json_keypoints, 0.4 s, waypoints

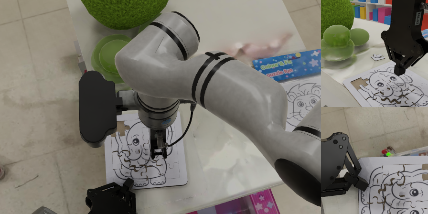R 395 2 29, 2 1 -100, 98 -21 1, 0. L 344 66 13, 61 -65 -45, -73 -69 0, 0. Camera 125 79 839, 37 -12 -92, -30 -95 0
{"right": {"points": [392.9, 0.4, 148.8, 385.2, 3.9, 28.7, 404.8, -0.3, 29.0]}, "left": {"points": [269.8, 144.0, 67.0, 336.3, 59.0, 13.4, 350.8, 72.7, 13.5]}}

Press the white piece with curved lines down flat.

{"right": {"points": [391.9, 10.2, 145.8, 384.7, 13.8, 25.6, 404.2, 9.7, 26.0]}, "left": {"points": [271.0, 143.9, 68.5, 336.3, 59.0, 13.4, 351.0, 72.6, 13.5]}}
